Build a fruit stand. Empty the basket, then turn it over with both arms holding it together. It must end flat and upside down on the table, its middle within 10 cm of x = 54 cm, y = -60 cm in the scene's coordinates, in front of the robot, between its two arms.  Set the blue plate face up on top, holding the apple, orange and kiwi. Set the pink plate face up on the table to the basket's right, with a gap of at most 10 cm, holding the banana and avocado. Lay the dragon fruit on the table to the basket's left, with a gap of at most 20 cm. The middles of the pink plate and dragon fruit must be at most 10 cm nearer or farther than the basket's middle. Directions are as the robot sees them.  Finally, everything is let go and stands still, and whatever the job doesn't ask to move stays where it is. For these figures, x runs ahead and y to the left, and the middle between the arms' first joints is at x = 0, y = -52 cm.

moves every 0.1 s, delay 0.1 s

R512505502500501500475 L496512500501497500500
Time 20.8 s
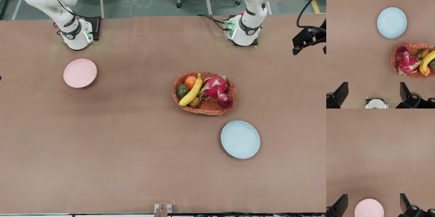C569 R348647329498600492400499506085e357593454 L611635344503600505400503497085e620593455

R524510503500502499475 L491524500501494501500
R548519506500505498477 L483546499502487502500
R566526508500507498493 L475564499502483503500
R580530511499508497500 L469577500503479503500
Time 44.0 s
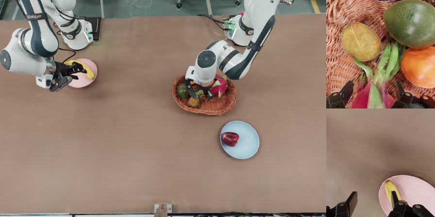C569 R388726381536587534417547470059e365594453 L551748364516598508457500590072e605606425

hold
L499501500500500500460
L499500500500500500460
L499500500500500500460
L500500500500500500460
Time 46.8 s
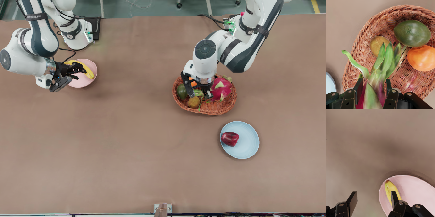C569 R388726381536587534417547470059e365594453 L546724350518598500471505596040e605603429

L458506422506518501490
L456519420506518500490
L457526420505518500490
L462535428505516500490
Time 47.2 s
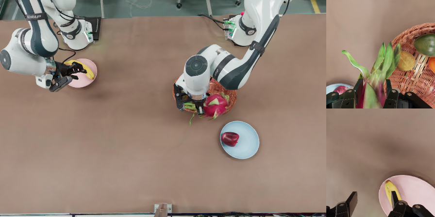C569 R388726381536587534417547470059e365594453 L537723329518598498488504599040e600614415

L468542437505515500490
L478545454504511500490
L485545467504508500490
L492538480503505500490
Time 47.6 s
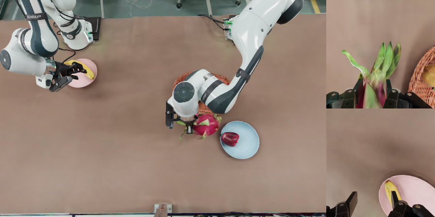C569 R388726381536587534417547470059e365594453 L528735313517598498501502600040e592632402

L497530487503504500490
L499522491502503500490
L500517492501503500490
L500513492501503501490
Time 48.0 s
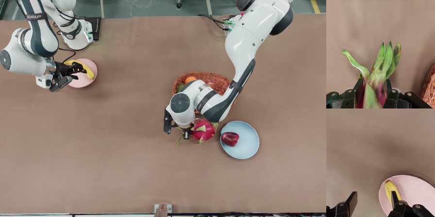C569 R388726381536587534417547470059e365594453 L527746311518598499504500600040e590641398

L499512492
L500510492
L500510493
L500507493
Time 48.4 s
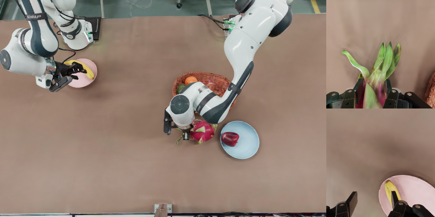C569 R388726381536587534417547470059e365594453 L527749311518598499504500600040e589643397

L500505493
L500503493
L500501493
L500501494
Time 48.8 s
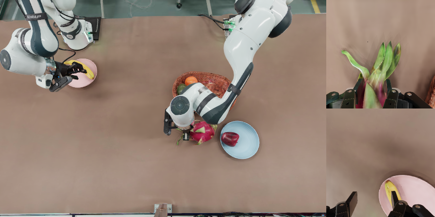C569 R388726381536587534417547470059e365594453 L527750310518598499505500600040e589644397

L500501496
hold
hold
L501499502
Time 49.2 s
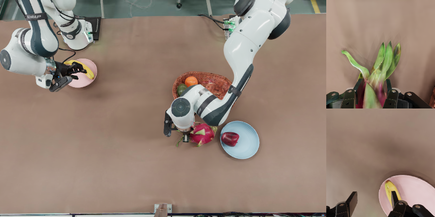C569 R388726381536587534417547470059e365594453 L527751308517599498506500600040e589645397

L500498503
L500498503
L499499503
L499499503
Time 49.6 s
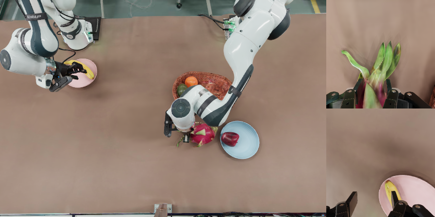C569 R388726381536587534417547470059e365594453 L527751308518598499506500600040e589646396

L499499503
L499499502
L499499502
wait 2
L500499501500500500519
L500499501500500500519
L501499501500500500519
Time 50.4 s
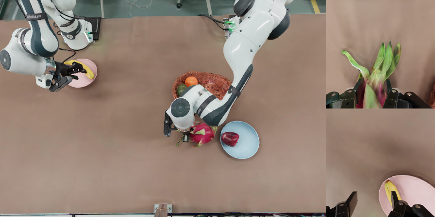C569 R388726381536587534417547470059e365594453 L527751309518598499506500600040e589646396

L501500501500500500512
hold
hold
hold
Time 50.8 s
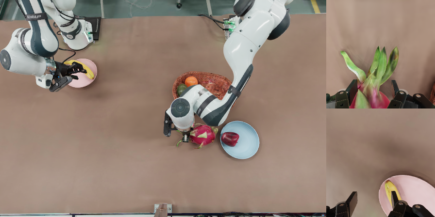C569 R388726381536587534417547470059e365594453 L527751309517598499506500600059e589645397

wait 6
L501487501500498500500
L501475501499496501500
L502453503498490501500
L504437506498485501500
L507438514497480502512
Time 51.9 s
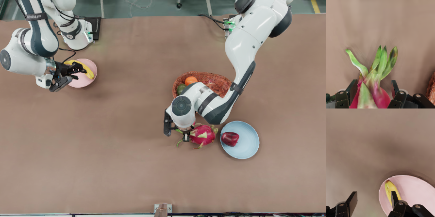C569 R388726381536587534417547470059e365594453 L526746309516599499504500600059e589643397

L508447521497477502512
L512469534497473503511
L515487545497469504500
L517499555496463505500
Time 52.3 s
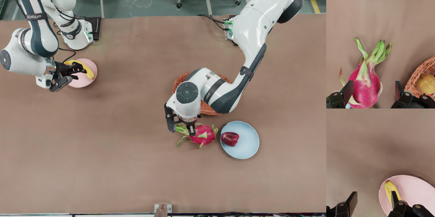C569 R388726381536587534417547470059e365594453 L528727314513599500478503598071e593629404

L519503562496459506500
L522502567496456506500
L523499569496455506500
L523498564496458505500
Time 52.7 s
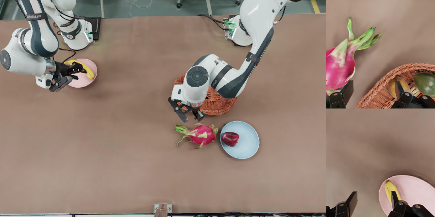C569 R388726381536587534417547470059e365594453 L531728331507600503440502580071e599616414

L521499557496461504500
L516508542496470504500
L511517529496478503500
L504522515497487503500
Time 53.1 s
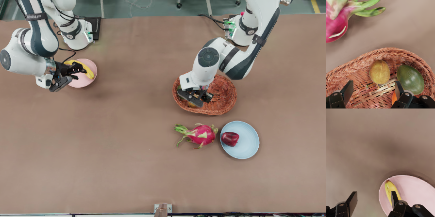C569 R388726381536587534417547470059e365594453 L537730349502600503415501552071e604605426

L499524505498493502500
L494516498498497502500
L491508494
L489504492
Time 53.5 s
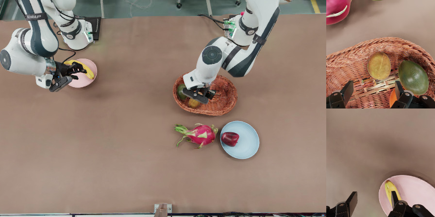C569 R388726381536587534417547470059e365594453 L540735353501600502411500545071e604604428

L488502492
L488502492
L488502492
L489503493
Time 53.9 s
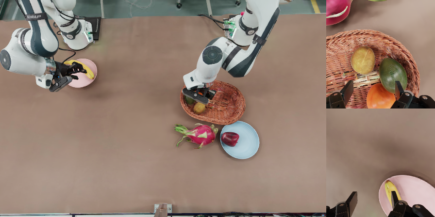C569 R388726381536587534417547470059e365594453 L540735353501600502411500545071e604604428

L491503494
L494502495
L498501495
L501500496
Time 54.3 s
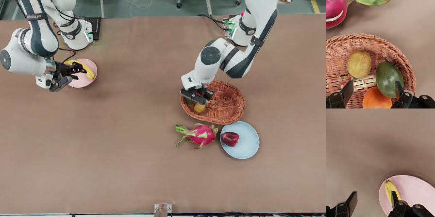C569 R388726381536587534417547470059e365594453 L537736352499600501411499545071e604605427

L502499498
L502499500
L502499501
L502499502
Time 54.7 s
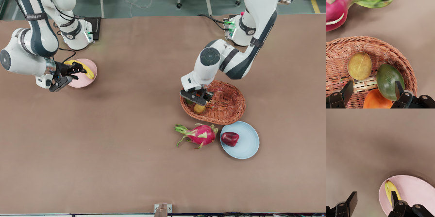C569 R388726381536587534417547470059e365594453 L537736351500600500411500545071e603605426

L501499502
L501499502
L501499502
L501499502
L501499502
L502499502
L509498493501496499500
L516498484501492499500
L520506477501490500500
L521514473500490500500
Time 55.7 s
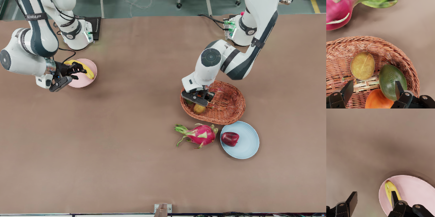C569 R388726381536587534417547470059e365594453 L538736350500600500409500542071e603605426

L515528479501492501500
L507540484501495501500
L499543489501497501500
L495541491
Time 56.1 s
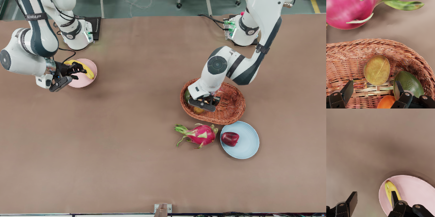C569 R388726381536587534417547470059e365594453 L546742345502600501406501534071e604608422

L494533492
L494526492
L495519492
L495515494
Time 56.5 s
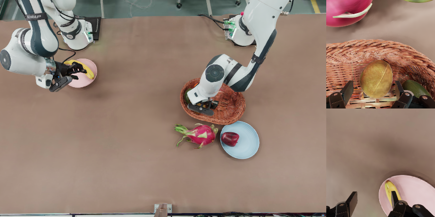C569 R388726381536587534417547470059e365594453 L545752344502600502406501533071e602612417

L495510495
L495507495
L496505495
L496504495
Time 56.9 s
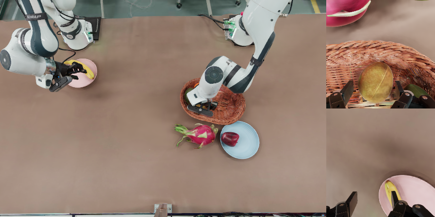C569 R388726381536587534417547470059e365594453 L545754344501600502406501533071e602613415

L496505495
L496505495
L497504495
L498504496
L499502497
hold
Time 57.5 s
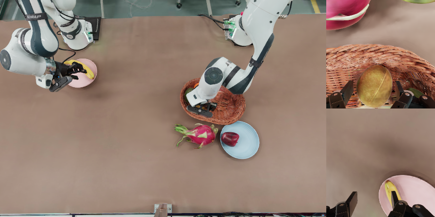C569 R388726381536587534417547470059e365594453 L544755343501600501406500533071e601614414

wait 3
L501499501
L501499501
L501499501
L501499501
L501499501
L501499501
L501499501500500500460
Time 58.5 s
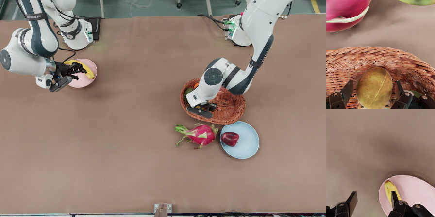C569 R388726381536587534417547470059e365594453 L544755342501600501406500533071e601615414

L501499501500500500460
L501499501500500500460
L501499501500500500460
L501499501500500500460
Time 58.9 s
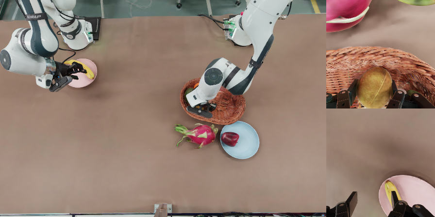C569 R388726381536587534417547470059e365594453 L544755342501600501406500533055e601614414

L501499501500500500460
L501499501
L501499501
L501499502
L501499502
L501499502
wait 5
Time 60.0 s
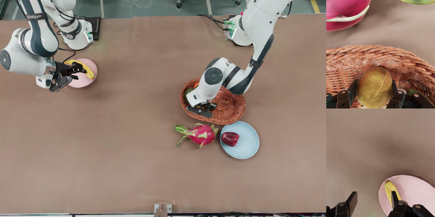C569 R388726381536587534417547470059e365594453 L544755343501600501406500533055e601614414

hold
hold
hold
R513501498500502502522 L499485499
R527501496499504503522 L499471499
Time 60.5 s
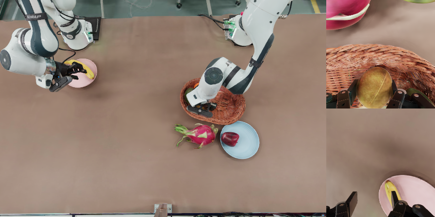C569 R389726381536587534417547470059e365594453 L544755343501600501406500533055e601614415

R553501492498509505520 L504450497500501501490
R573501488497513507507 L509434497501502500490
R588501486496516508500 L527432490502504500490
R594501486495517508500 L544436482503505500490
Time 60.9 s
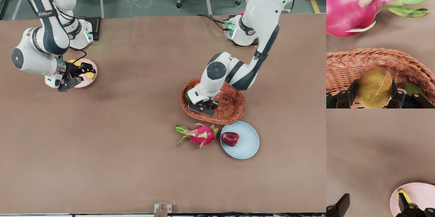C569 R403726379535589531413543476081e367594453 L546742340501600498406501534055e604609420

R595502485495518508500 L562454471503506501490
R595503484496519507500 L573471463503506501490
R596505482497519505500 L577489458504506502490
R595507481497519504500 L578500456504506502490
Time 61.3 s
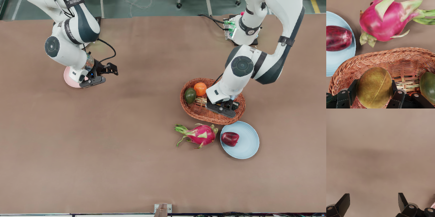C569 R431725377530594519406532489080e371595453 L565727331503600497408503538055e611603427

R596508479497518504500 L574513455504507502490
R598509479497518503500 L570522453504507502490
R602509480498519501500 L554538458505506503490
R604509481498519500500 L541551462504506503490
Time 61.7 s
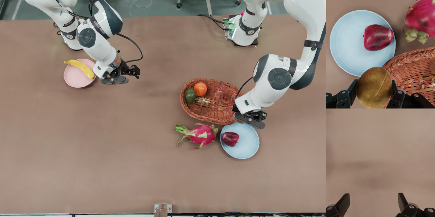C569 R454724373525596509403525502080e372596443 L590727321504600498410504543055e617604424

R603510481498519500500 L521558470503504503490
R602511480497518501500 L507560477502504503490
R602511480496518502500 L498553483502503502490
R602511481496518502500 L496545486501503501490
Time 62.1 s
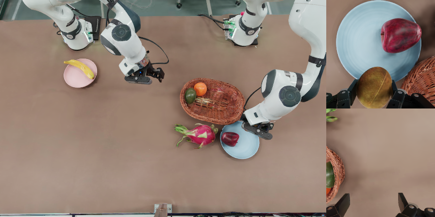C569 R487724369524597500405524521080e382606426 L602742314502600500411501545055e620612414

R600511482496518503500 L498534487
R599511481495518503500 L499528488
R584518482495515503500 L499522489
R571525483495512503500 L499520490
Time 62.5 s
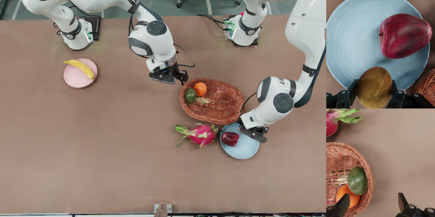C569 R514724366521597492410523537080e399618420 L601752314501600501411500546055e621616408

R547532486497508502500 L499518490
R529535488497505502500 L499517490
R515527491498503501500 L499514490
R508518494498502501500 L499512490
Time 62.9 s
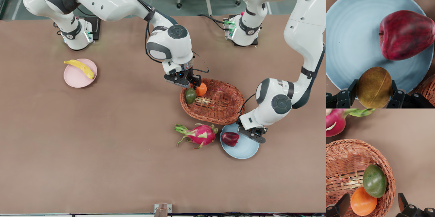C569 R527731364519598489413522543080e410629418 L601755314501600501412500547055e621618407

R507509497497501501500 L499510490
R506504500497501501500 L499510490
R506504501497501501500 L499509491
R505506502497501501500 L499507494
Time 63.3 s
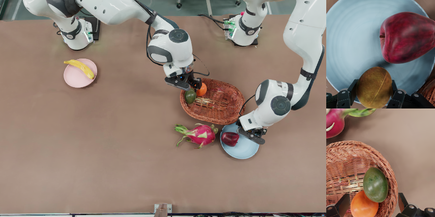C569 R528733362519598489413522544080e412632417 L601756313501600501412501547055e621619406

R504506502 L500504497
R504506501
R503504499 L501497501
R502502498 L501497503
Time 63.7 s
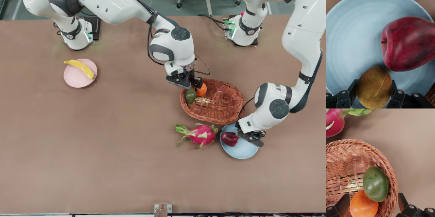C569 R529734363518597486413522544080e413632419 L601758311501600501412501547055e620621404

R501500497 L501497503
L501497503
L501497503
L501497503
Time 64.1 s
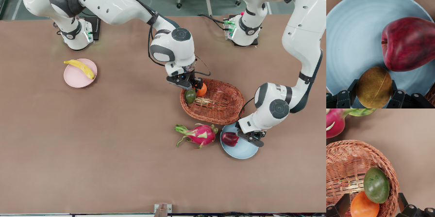C569 R529734362518597486413522544080e413633419 L601758310501600501412501548055e620621404

L501497503
L501497503
L501497503
L500498502
L500499502
